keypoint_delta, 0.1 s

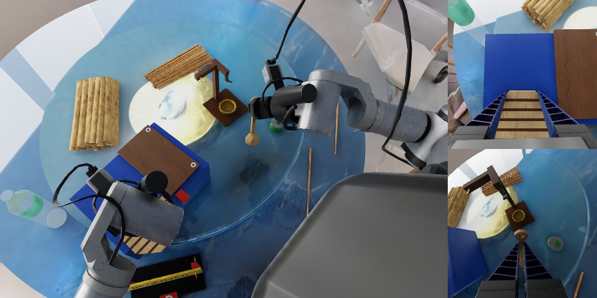R 94 677 479, -36 75 55, 93 23 30, 10. L -231 693 195, -38 87 32, 63 -1 77, 70. Camera 825, 0 89 46, 100 0 0

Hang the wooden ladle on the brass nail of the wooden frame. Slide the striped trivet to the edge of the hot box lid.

R454491512492479517471471517 L500501500497501495503501502
